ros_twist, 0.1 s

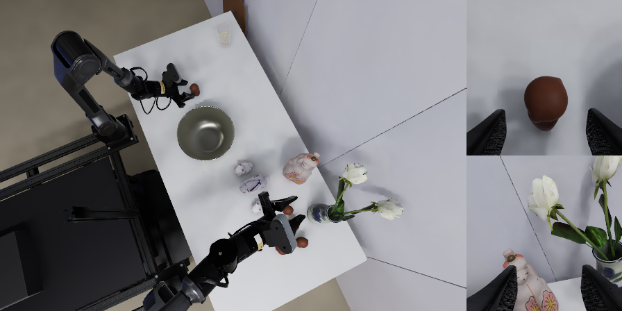R 432 -218 312, 95 10 -30, 0 -95 -30, 48. L 317 356 57, 74 4 -67, 7 -100 1, 60. Camera 279 -163 953, 10 21 -97, 91 -41 0

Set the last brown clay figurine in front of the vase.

right_twist: {linear: {x: 0.000, y: 0.000, z: 0.000}, angular: {x: 0.00, y: 0.00, z: 0.00}}
right_gripper: {position: 0.047}
left_twist: {linear: {x: 0.038, y: 0.004, z: -0.033}, angular: {x: 0.04, y: -0.01, z: 0.01}}
left_gripper: {position: 0.061}
